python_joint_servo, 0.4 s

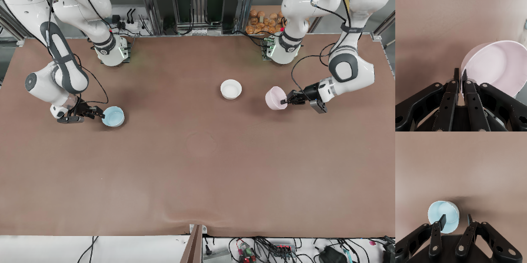R joints 9 7 -14 -147 31 149 -30, 431 -527 75, -1 23 -97, -3 -97 -23, 61. L joints 5 1 4 -151 -55 125 55, 380 442 126, -3 -69 -72, -4 -72 70, 5. Camera 855 32 1036, -33 -3 -94, 0 100 -3
right.servo_j([0.163, 0.126, -0.238, -2.571, 0.544, 2.597, -0.521])
right.gripper.move(0.061)
left.servo_j([0.085, 0.011, 0.066, -2.632, -0.956, 2.174, 0.958])
left.gripper.move(0.005)

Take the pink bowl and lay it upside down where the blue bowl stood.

right.servo_j([0.169, -0.148, -0.232, -2.622, 0.338, 2.435, -0.289])
right.gripper.move(0.087)
left.servo_j([0.001, 0.037, -0.020, -2.634, -1.172, 2.198, 0.966])
left.gripper.move(0.000)
